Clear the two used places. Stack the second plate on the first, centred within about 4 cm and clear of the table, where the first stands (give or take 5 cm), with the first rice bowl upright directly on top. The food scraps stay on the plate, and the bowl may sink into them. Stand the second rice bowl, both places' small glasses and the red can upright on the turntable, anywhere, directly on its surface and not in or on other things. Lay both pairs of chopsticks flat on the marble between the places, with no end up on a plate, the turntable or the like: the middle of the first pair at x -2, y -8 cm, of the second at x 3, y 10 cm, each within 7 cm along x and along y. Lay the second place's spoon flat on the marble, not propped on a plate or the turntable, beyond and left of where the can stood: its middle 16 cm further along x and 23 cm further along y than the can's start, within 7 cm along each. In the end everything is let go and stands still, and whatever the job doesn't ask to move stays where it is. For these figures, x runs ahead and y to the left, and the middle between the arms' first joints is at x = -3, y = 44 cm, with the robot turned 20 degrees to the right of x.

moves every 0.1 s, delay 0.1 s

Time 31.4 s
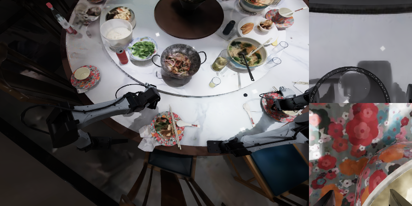C571 R691672295520598500598480497048 L487664315518586547593500464077

R499501501501500501490 L496515502496501503490
R499501501501500501490 L496514502497501503490
R499501501501500501490 L496514502497501503490
R499501501501500501490 L497514501497501503490
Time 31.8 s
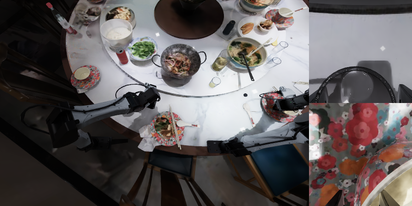C571 R691672295520598500598480496030 L487664315518586547593500465060

R499501501501500501490 L497514501497501503490
R499501501500500501490 L497514501497501503490
R499501501500500501490 L497514501497501503490
R500500501500500500492 L497514501497501503495
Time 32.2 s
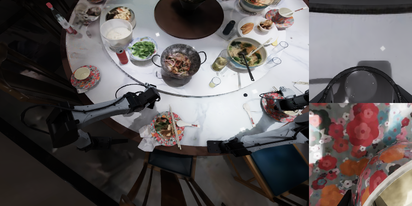C571 R691672295519598500598481496015 L487664315518586547593500465052

R500499501500500500493 L497514501497501503495
R500499501500500500495 L497514501497501503495
R500499501500500500495 L496513500496501503505
R500499501500500500495 L496514499496501504500
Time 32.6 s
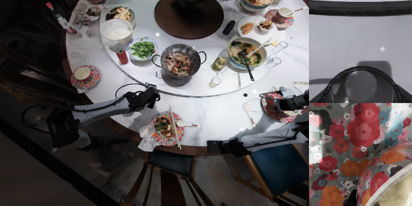C571 R691672295519598500598481496008 L487664316518586547593500464052

R500499501500500500495 L496513499497501503500
R497490499500500500505 L496503498497500503500
R495481497 L496494498497500504500
R491461495 L497473500497500503500
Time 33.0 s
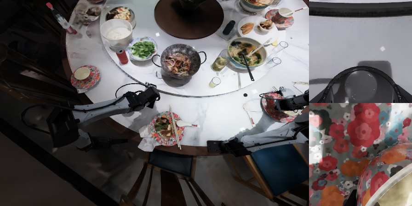C571 R691672295518598500598482496008 L487664316517587547593501464052

R488443494 L501454502
R486437496504500494500 L502448518501499496500
R488435500507500489500 L501448531504498493500
R485441500507500489500 L494456536504498494500
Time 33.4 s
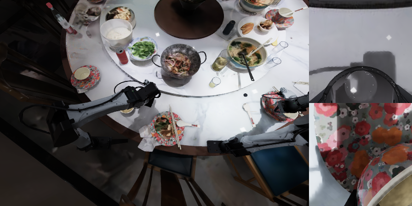C571 R683664289511599496599489497008 L484657316511590541593505464052

R474462496505500492500 L490465537504498495500
R463483494502500495500 L490473539504499495500
R457494492501500497500 L488479540503499496500
R473491497502501495500 L494484529503500497500
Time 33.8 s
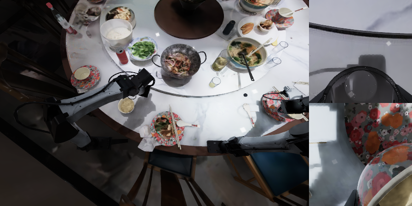C571 R673656287514599498599486498008 L478651328511590543595503469052

R476489497503502494500 L494487529502501497500
R472491496503502493500 L493487532502500497500
R463494493502501494500 L490485540503499497500
R476491496503501494500 L493485531503500497500
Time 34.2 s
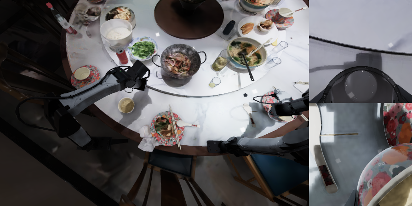C571 R662657284513599499599487498008 L473651338510590543596503471052

R477492495503502494500 L493486530503500498500
R473495494502502494500 L493485533503500497500
R463497492501501494500 L489485540503499497500
R477494495502502494500 L491486530503499498500
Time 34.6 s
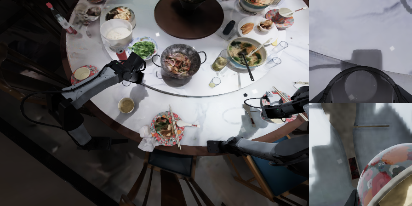C571 R651658282514599500599486498008 L469651348509590544597503474052

R478495492501503494500 L492486530503500498500
R474497490501503494500 L492486532503500498500
R464500488501502494500 L489486540503499498500
R478497492501503494500 L490486530503499498500
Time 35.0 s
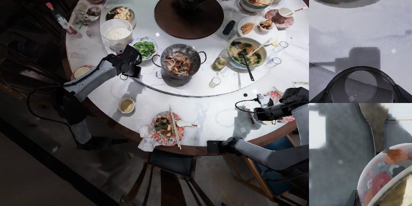C571 R640659279514599501599486499008 L464651358508590544597503476052

R479499491501504494500 L491488531503500498500
R476502491501504494500 L491488533503500498500
R470504489501503494500 L490488538503499497500
R483501493501504494500 L491489527503499498500
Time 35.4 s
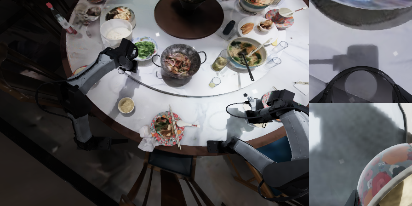C571 R629661277515599500599485500008 L459652368507590544598503479052

R492506495501505494500 L496495519503500498500
R497511496501505494500 L501499514503501498500
R497513497502503494500 L502501514504501498500
R499510498502503494500 L500501514504501498500
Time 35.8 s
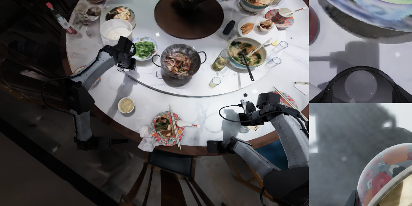C571 R623666274514599499599486498008 L456655373506590544598503480052

R501506499502502494500 L499499511503500498500
R503504500502502494500 L499503506
R505504501502501494500 L500505504
R506504502502501494500 L500507502
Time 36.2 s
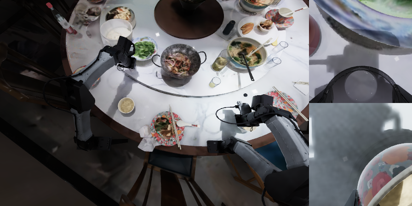C571 R622669273514599498599486497008 L456656376507588546598502481052

R506504501502500494500 L500510500
R506505501501500494500 L499512498
R505503500501500494500 L498513496
R506500500501500494500 L497513495496501501500
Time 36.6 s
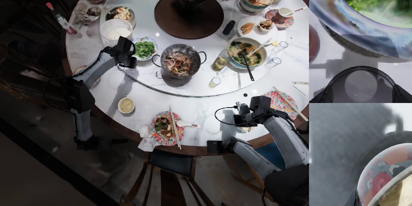C571 R622672274515599500599485497008 L456656378509587549598501481052

R506498501501501494500 L496513493496501501500
R506497502501501494500 L496512494496501502500
R506496502501500494500 L496512493496500502500
R507496502501500494500 L496512493496500502500
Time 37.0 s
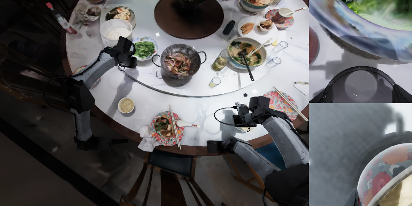C571 R621673273515599499599485496008 L457656378509586550598501481052

R507497501501500494500 L496512493496500502500
R507496502501500494500 L496512493495501502500
R507496502501500495500 L496512493495501502500
R506497502501500495500 L497512493496501502500
R506496502501500495500 L497512494496501501500
R507496502501500495500 L496512493496500502500
R507496502501500494500 L496512493496500502500
R507496502502500494500 L496512493496500502500
R507496502502500494500 L496512493495501502500
R507496502502500495500 L497512493495501502500
R506496502501500495500 L497512493496501502500
R506496502501500495500 L497512494496500501500
R506496502502500495500 L496512493496500502500
R507496502502500494500 L496512493496501502500
R507496502502500494500 L496512493495501502500
R506496502502500495500 L496513493495501502500
R506496501501500495500 L496512493496501502500
R506496501501500494500 L496512493496500502500
R506496502501500495500 L496512493496500502500
R506496501501500495500 L496512493496501502500
R506496502501500495538 L496512493495501502530
R506496502501500495538 L497513493495501502530
R506496502502500495520 L498509495497500501516
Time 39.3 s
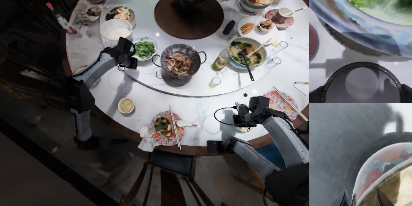C571 R622673273515599499599485497035 L456658377508587548598502480073

R506496502502500495500 L498504497
R506496502502500495500 L499501498
R506496502502500495500
R505489502502500495500 L499488496
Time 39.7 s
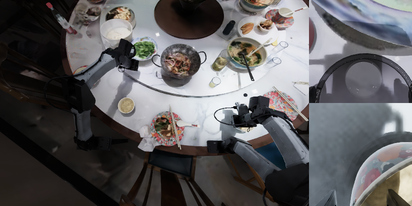C571 R622673273516599499599484497045 L456660376507588546598502480081

R505482502502500495500 L498479491
R505468503502500496500 L497460480
R506454508503500496500 L498440473502501498500
R512451513506499495500 L510434470506506496500
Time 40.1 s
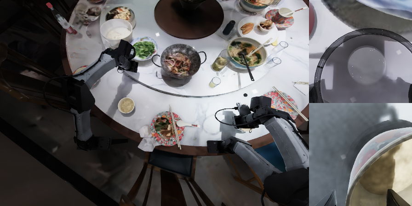C571 R622668271516599496599484497045 L453660372505591541598504480081

R518456514506498495500 L521441469508509494500
R520460512504497496500 L530459463505513495500
R516472508503497497500 L524476473503511497500
R521482510503494497500 L525483474503512497495
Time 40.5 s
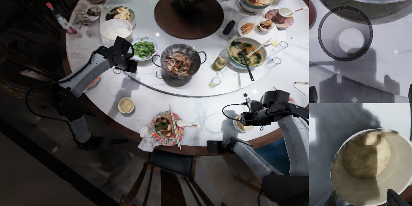C571 R625656274518598500598482496045 L458647363510590543596503473081

R528489510503493498500 L527484472504514496495
R534488513503491498500 L533482465504516496500
R526489512503491498500 L529478472504514496500
R525490513503490499500 L528478472504514495500
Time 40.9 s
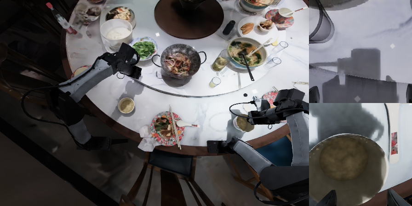C571 R634654275519598500598481499045 L465649355516590541592502461077

R529491514504490499500 L529481471505514495500
R535491516505490499500 L533483465504516495500
R525491513504491499500 L528481471504514496500
R525490514504490499500 L527481472504514495495
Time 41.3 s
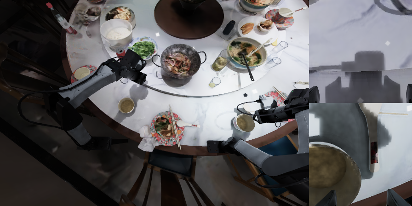C571 R643654278519598502598481504045 L474649346523589540586501449077

R529490516505490498500 L528481471504515495495
R536490517505490498500 L533482464503517495495
R526491513504492499500 L528482471503514495500
R526491513504491499500 L527482471503514495500
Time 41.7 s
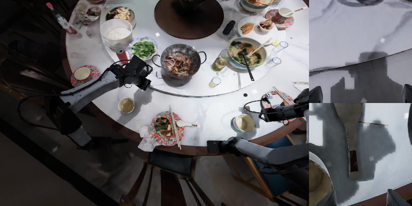C571 R651654280518598505598482510045 L482650338529588536578500437071

R530490515505491498500 L528482470504514495500
R537490517506491498500 L533482464504516495500
R528491514505492498500 L527481470503514495500
R528491514505492498500 L526482471503514495495
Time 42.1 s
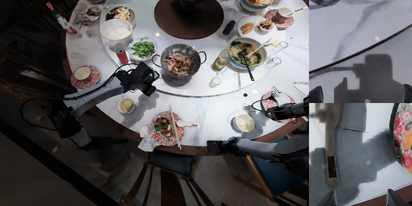C571 R660654283517598508597482516045 L491651329535588533568500427070

R531491515505492498500 L527482470503515494495
R537491516505491498500 L532483463503517494500
R528492513504493498500 L526483469502514495500
R528491513504492498500 L526484470502514495495
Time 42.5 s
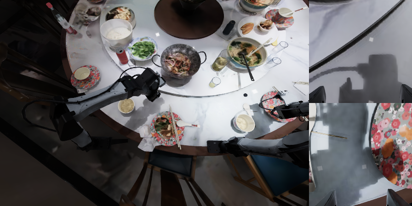C571 R669654286516598511596482521045 L499651321541587528557500418066

R532490514505492498500 L528486469502514495495
R538491515505492498500 L534487464502517495500
R527493512504493498500 L528488470501514496500
R526493512504492498500 L529490472501514495500
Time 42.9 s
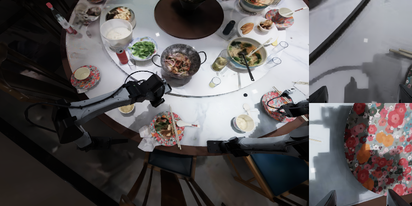C571 R679654289516598514595481526045 L506651312545586523545500411062

R530491513504492498500 L533490472502515495500
R537491513505492499500 L538491466502517495500
R527494510504493499500 L532489472501514495500
R526494511504493499500 L532489472501514495495
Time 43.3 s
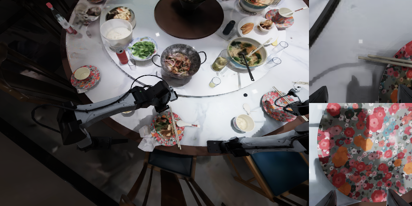C571 R688654291515597516593480532045 L514652303549586517533500405062

R529492513504492499500 L534489471501515495495
R536492514504492498500 L538490465501517495500
R527494510504493499500 L530490470501514496500
R527495510504493499500 L529491470501514496495
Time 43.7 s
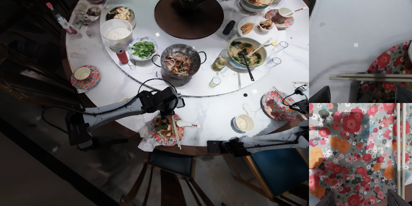C571 R697653294515597519591479537045 L523653295552585510520500402057

R529494512504493499500 L531491469501515496495
R536495514505492498500 L536491463500517496500
R526497510504494499500 L528492469500515496500
R520501509504494499500 L526494473500513496500
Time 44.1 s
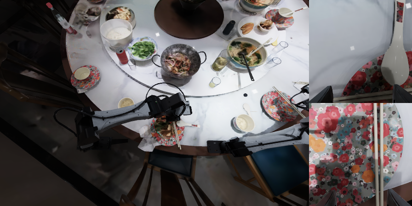C571 R706653297514597522588478541045 L532654286554584504506501400053

R516503510503495499500 L525495478500511496500
R516504510503496499500 L526497478500510496500
R513505509503497499500 L522498477500509497500
R511503507503497499500 L519496480500508497500
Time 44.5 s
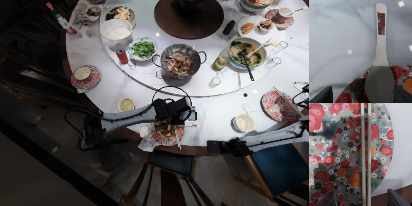C571 R711656299513596523587478545045 L538656281555583499497501400053

R508500506503498500500 L516492484499506497500
R507500505503498500500 L514492488499505497500
R506501505 L513494489499504497500
R505502504 L513496489499504497500
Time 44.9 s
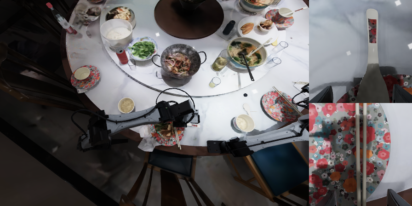C571 R713658300513596524586477546045 L542658279555583497493501400053

R505502504 L513497489499504497500
R505502505 L513496489500504496500
R506501505 L513493490500503496500
R505500505 L511491490500503496500
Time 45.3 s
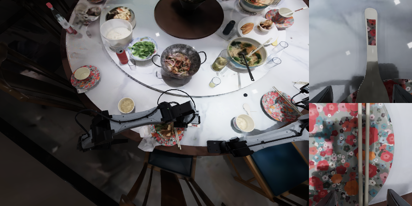C571 R713659300511597523586479546045 L543660278555584496492501400053

R505497505502500498500 L510491491500503497500
R505496504503500498500 L509490492500502497500
R504497504 L509489492500502497500
R503497503 L508489492499502497500
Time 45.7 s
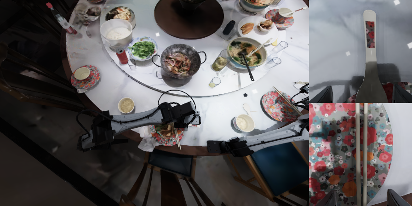C571 R714660301512596524586478546045 L544661278555584496491501400053

R502498503 L508489492499502497500
R502497503 L508490492499502497500
R502498503 L508490493499502497500
R502498503 L507490493499502497500
R502497503 L507490492499502497500
R501498503 L507490492499502497500
R502498503 L507490493499502497500
R501498503 L507490493499502497500
R501497503 L507490492499502497500
R501498503 L507490492499502497500
R501498503 L507490493499502497500
R501498503 L507489492499502497500
R501498503 L507490492499502497500
R501498503 L507490493499502497500
R501498503 L507490493499502497500
R501498503 L507490492499502497500
R501498502 L507489492499502497500
R501498502 L507489493499502497500
